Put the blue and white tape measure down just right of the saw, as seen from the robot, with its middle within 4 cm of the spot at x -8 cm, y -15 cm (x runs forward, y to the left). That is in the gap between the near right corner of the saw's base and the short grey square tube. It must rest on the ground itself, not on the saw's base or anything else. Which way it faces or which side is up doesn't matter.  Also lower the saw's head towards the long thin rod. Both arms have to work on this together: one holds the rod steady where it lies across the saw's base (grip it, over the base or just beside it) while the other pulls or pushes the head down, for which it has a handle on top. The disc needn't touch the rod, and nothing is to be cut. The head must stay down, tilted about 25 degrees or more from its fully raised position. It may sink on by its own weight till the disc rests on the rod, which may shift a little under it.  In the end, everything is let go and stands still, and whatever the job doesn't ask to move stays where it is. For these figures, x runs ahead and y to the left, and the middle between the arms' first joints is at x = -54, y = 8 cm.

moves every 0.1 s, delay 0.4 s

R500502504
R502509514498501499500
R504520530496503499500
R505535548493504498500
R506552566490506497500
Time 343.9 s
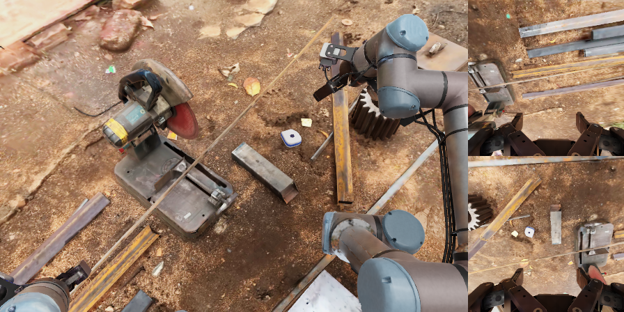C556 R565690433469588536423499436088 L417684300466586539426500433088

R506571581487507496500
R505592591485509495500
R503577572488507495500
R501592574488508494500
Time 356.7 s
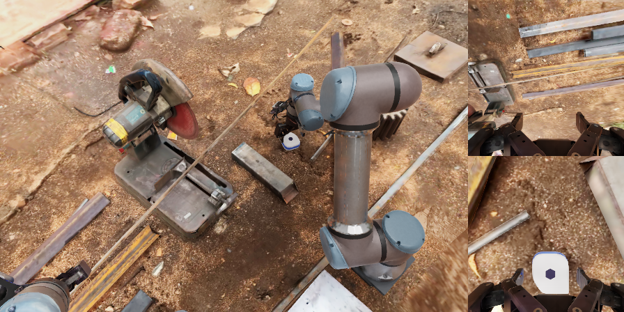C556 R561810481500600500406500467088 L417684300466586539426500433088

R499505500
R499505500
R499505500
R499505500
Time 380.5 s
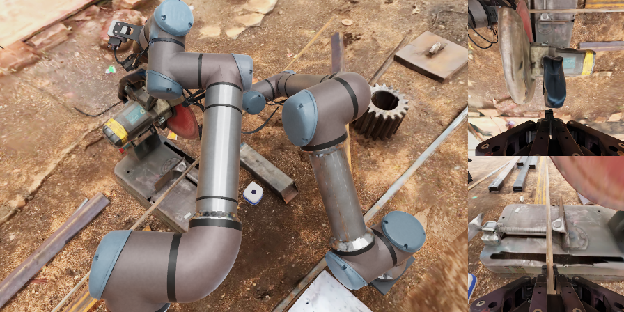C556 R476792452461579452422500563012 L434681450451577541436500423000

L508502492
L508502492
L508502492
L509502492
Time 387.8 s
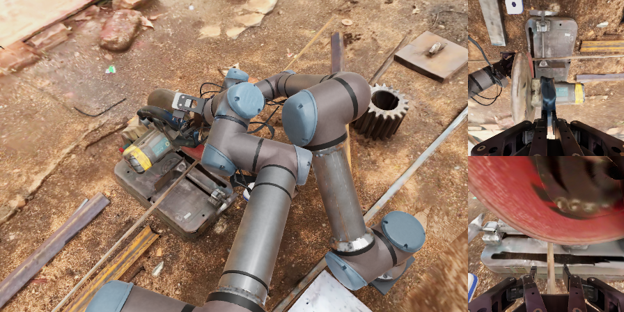C556 R476792452462579452422501563048 L471707418451577541436500423016

R518462523501500501515 L504466491500499500540
R515468519 L503474493500499500530
R512476515 L502481495500500500516
R508484510 L501488497500500500508
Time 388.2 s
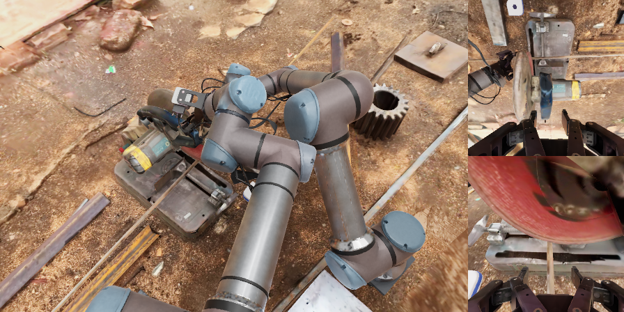C556 R478788454462579452422501563080 L472700415451577541436500423051

R505489507 L500492498500500500505
R504492505 L500494499
R503494504 L500496500
R502494504 L500496500
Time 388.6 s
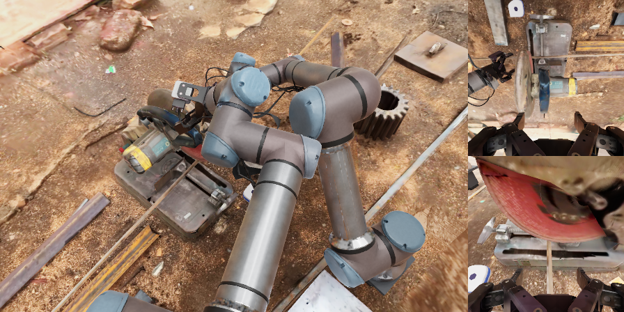C556 R482781458461579452422500563088 L473694414450577540436499423083

R502495503 L500496500
R502495503 L500497500
R502495503 L500497500
R502495503 L500498500
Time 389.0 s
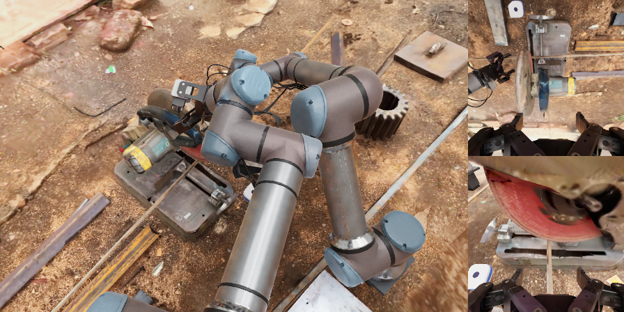C556 R483779460461579452422500563088 L473693413450577540436499423087

R502495503 L500498500
R502495503
R502495504 L500498500
R502496503
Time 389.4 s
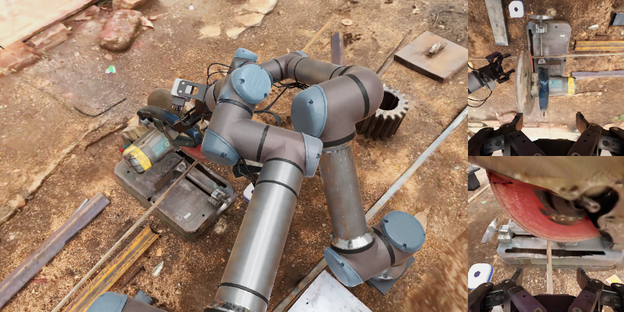C556 R483778460461579452422500563088 L473692413450577540436499423087

R502496503
R501497502
R501498502
R500498502
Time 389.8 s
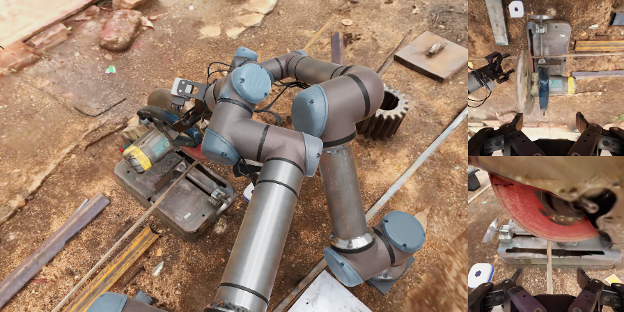C556 R484777461461579452422500563088 L473691413450577540436499423087

R500498501
hold
hold
hold
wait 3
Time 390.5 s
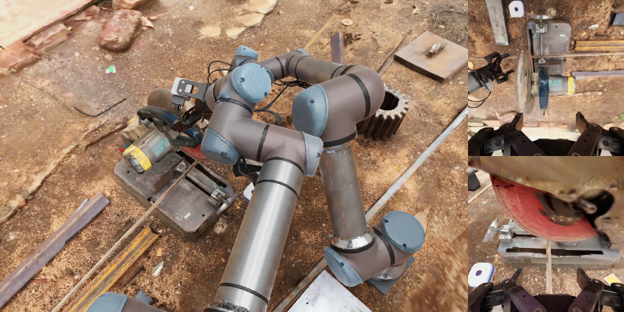C556 R484776461461579452422500563088 L473691413450577540436499423087

hold
hold
hold
hold
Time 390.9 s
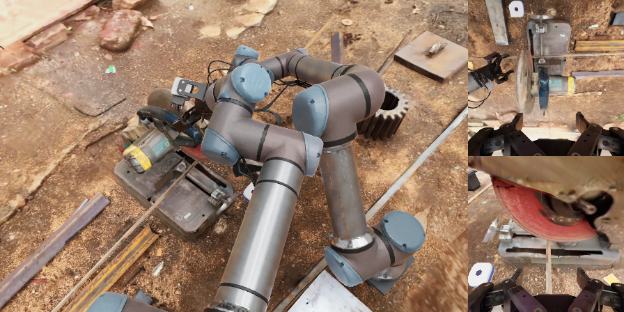C556 R484776461461579452422500563088 L473691413450577540436499423087

hold
hold
hold
hold
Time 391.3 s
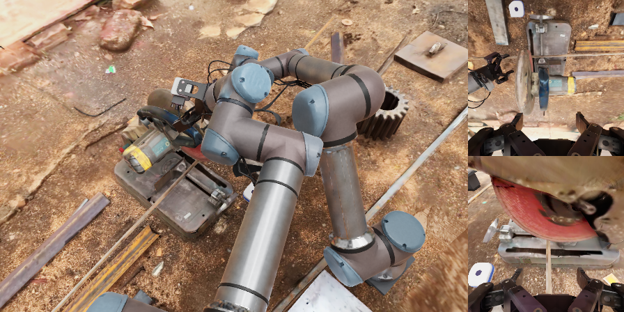C556 R484776461461579452422500563088 L473691413450577540436499423087

hold
hold
hold
hold
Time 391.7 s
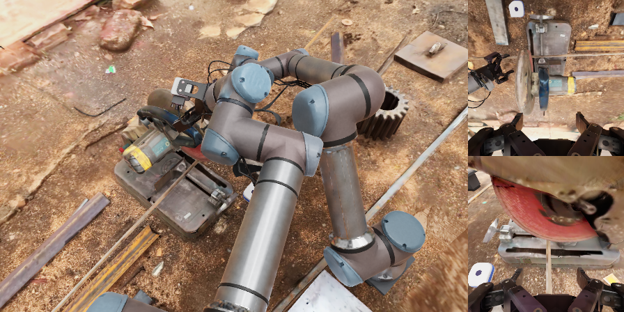C556 R484776461461579452422500563088 L473691413450577540436499423087

done
